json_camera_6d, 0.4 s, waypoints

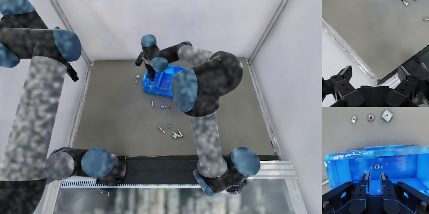R -50 -190 1121, 4 49 87, 33 -83 45, 19. L -376 -136 720, 5 47 88, 77 55 -34, 85. Camera 967, -4 -48 -88
{"right": {"position": [-0.050, -0.190, 1.121], "rotation": [-0.942, -0.272, 0.194, 0.332, -0.830, 0.449], "gripper": 0.019}, "left": {"position": [-0.376, -0.136, 0.720], "rotation": [0.641, -0.691, 0.335, 0.766, 0.546, -0.340], "gripper": 0.085}}

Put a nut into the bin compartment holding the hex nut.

{"right": {"position": [-0.027, -0.157, 1.026], "rotation": [-0.790, -0.521, 0.322, 0.611, -0.705, 0.360], "gripper": 0.021}, "left": {"position": [-0.376, -0.136, 0.720], "rotation": [0.641, -0.691, 0.335, 0.766, 0.546, -0.340], "gripper": 0.085}}
